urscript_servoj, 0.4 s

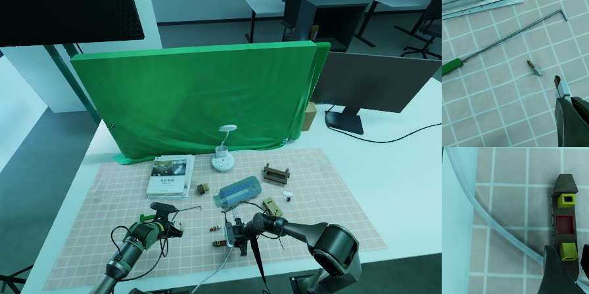R joints 41 97 -42 54 30 -98, 188 -16 34, -2 51 -86, 100 4 0, 27. L joints -26 59 -43 5 52 -6, 227 220 160, 41 -13 -91, -30 -95 0, 4. Camera -42 31 916, 66 -4 -75, -8 -100 -2
servoj([0.7114, 1.6979, -0.7363, 0.9398, 0.5209, -1.7102]) # right
rq_move(187) # right
servoj([-0.4554, 1.0268, -0.7495, 0.0857, 0.9154, -0.1104]) # left
rq_move(245) # left

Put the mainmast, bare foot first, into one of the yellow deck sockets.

servoj([0.7120, 1.7028, -0.7374, 0.9506, 0.5127, -1.7224]) # right
rq_move(194) # right
rq_move(255) # left
